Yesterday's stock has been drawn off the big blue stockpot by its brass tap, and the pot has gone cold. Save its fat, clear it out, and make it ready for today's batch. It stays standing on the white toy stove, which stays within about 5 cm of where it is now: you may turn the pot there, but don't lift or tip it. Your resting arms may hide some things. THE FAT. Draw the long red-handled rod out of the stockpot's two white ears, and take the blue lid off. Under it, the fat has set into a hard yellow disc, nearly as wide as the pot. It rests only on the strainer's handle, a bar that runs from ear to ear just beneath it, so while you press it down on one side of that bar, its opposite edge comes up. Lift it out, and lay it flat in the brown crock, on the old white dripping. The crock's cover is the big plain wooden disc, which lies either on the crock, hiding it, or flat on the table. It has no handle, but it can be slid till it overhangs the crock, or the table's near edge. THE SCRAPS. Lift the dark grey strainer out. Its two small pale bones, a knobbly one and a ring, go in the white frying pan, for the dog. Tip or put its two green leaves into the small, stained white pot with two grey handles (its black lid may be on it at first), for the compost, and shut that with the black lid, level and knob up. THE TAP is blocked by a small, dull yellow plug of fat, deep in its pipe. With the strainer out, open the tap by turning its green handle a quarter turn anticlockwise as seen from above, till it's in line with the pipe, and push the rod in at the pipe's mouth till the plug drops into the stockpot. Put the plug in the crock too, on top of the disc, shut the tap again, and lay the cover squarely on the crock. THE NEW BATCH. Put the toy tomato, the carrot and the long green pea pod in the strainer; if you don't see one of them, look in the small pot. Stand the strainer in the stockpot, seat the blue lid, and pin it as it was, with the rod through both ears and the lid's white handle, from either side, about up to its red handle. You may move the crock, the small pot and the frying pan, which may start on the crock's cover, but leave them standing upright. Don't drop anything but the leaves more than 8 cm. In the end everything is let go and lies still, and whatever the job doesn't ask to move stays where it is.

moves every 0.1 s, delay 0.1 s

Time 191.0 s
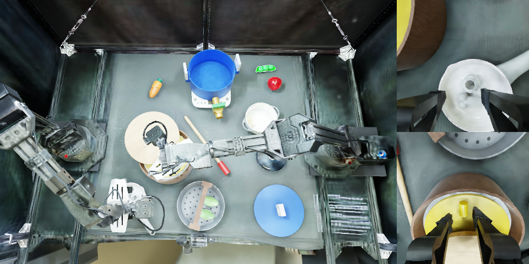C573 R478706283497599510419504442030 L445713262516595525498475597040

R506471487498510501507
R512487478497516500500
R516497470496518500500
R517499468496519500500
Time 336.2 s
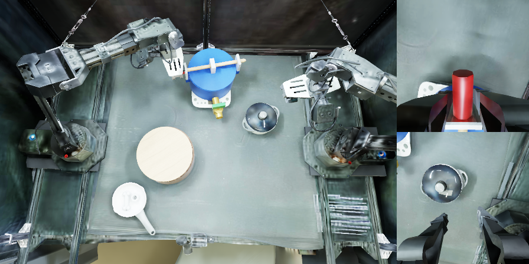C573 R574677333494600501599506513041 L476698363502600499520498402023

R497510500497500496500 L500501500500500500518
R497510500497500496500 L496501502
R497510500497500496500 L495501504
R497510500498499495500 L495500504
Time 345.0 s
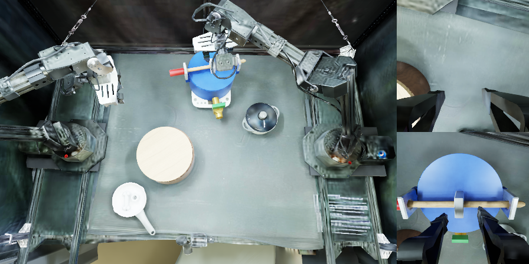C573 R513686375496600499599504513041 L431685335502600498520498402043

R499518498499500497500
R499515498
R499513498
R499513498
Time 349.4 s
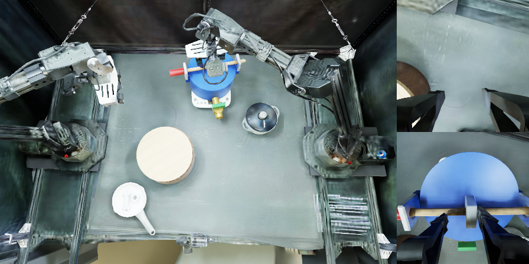C573 R508693374499600498599501513041 L431685335502600498520498402043

R499497500
R499497500
R499497499
R499497500
R499497500
R499497500
R499497499
R499497500
R499497500
R499497500
R499497500
R499497500
R499497499
R499497500
R499497500
R499497499
R499498500
R499497500
R499497500
R499497500
R499497499
R503487501
R506477501
R510464499
R514454498
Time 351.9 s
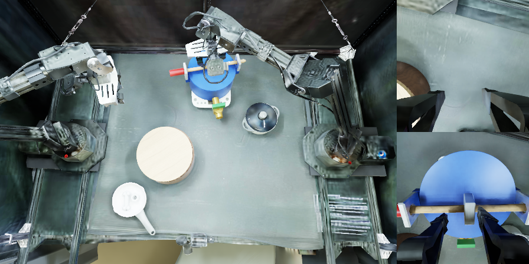C573 R509690373500600498599500513041 L431685335502600498520498402043

R524461491
R532474484501500503500
R537486481
R527492488
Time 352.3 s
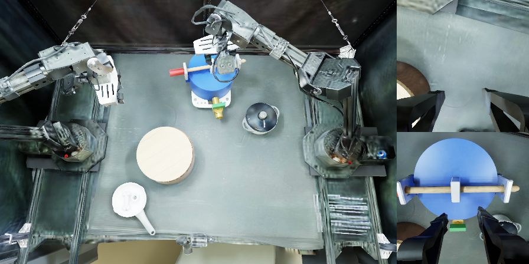C573 R517681369500600498599501513041 L431685335502600498520498402043

R527494488
R532496484
R537495481
R526496488
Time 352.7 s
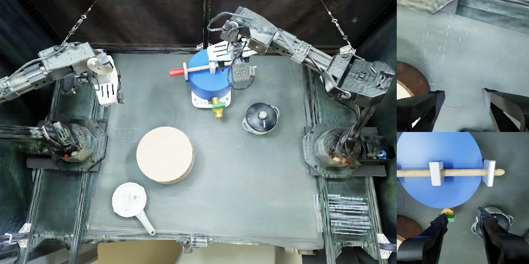C573 R527680362499600498599501513041 L431685335502600498520498402043

R527498487
R532499484
R536498480
R526499487
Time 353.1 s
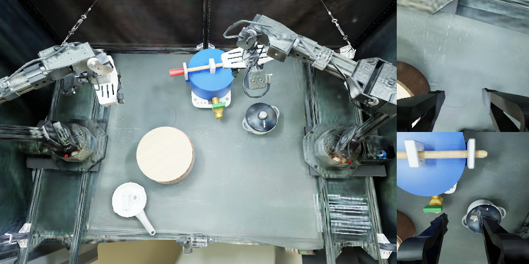C573 R537680356498600499599502513041 L431685335502600498520498402043

R526500487
R531501483
R536501480
R525501486
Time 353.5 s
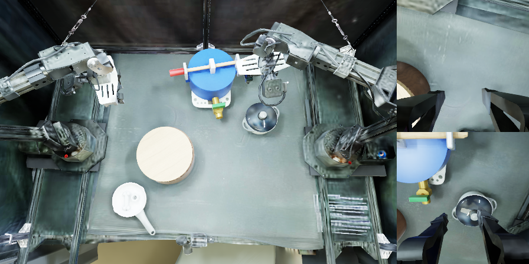C573 R546679350498600499599502513041 L431685335502600498520498402043

R525502486
R530503483
R535502479
R525503485
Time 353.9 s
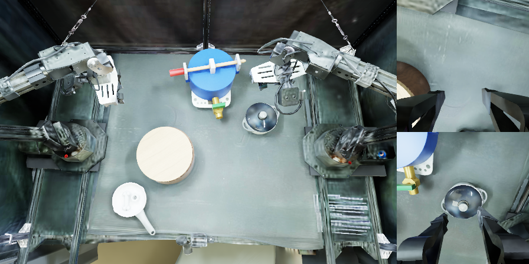C573 R556679344497600499599503513041 L431685335502600498520498402043

R522504487
R522505487
R522504487
R519504488
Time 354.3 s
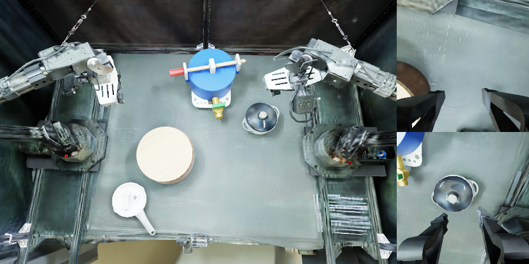C573 R564678339497600500599503513041 L431685335502600498520498402043

R516505490
R511505493
R508505494
R508505495
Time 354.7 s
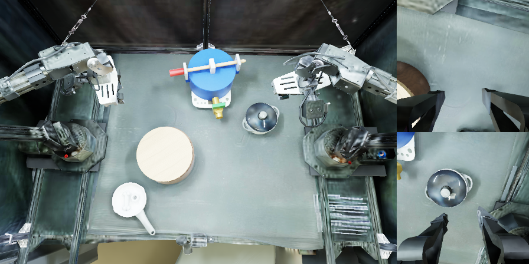C573 R569678336496600500599504512041 L431685335502600498520498402043

R508505494
R508505494
R508505494
R507505495
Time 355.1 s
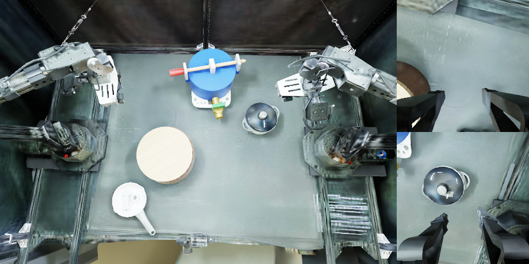C573 R572678334496600500599504512041 L431685335502600498520498402043

R504505497
R502505498
R501505499
R501505499
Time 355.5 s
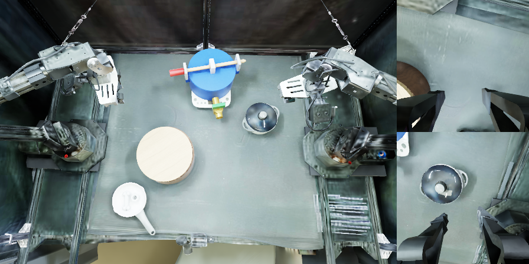C573 R573678334496600500599504512041 L431685335502600498520498402043

R501505499
R501505499
R500505499
R500505499
R500505499
R501505499
R500505499
R500504499
R500504499
R500504499
R500504499
R500504500
R500502500
hold
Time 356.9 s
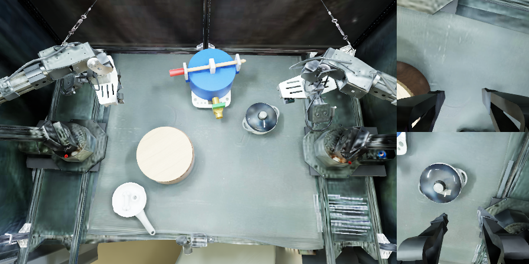C573 R573679333497600499599503512041 L431685335502600498520498402043

hold
hold
hold
hold
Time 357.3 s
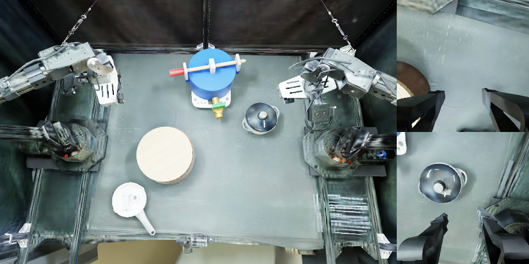C573 R573679333498600499599503512041 L431685335502600498520498402043

hold
hold
hold
hold
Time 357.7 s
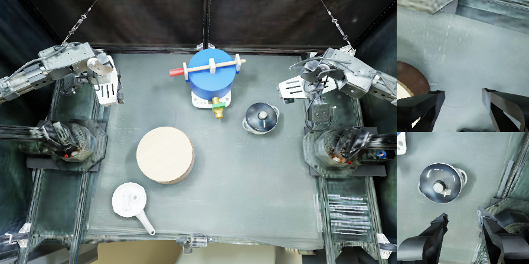C573 R573679333498600499599503513041 L431685335502600498520498402043

hold
hold
hold
hold
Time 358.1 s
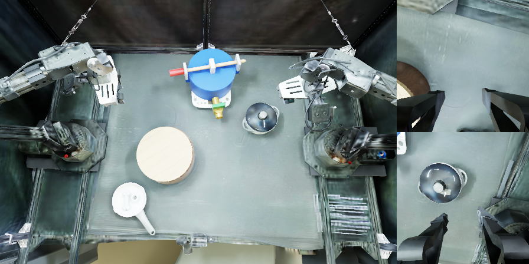C573 R573679333498600499599503513041 L431685335502600498520498402043

done
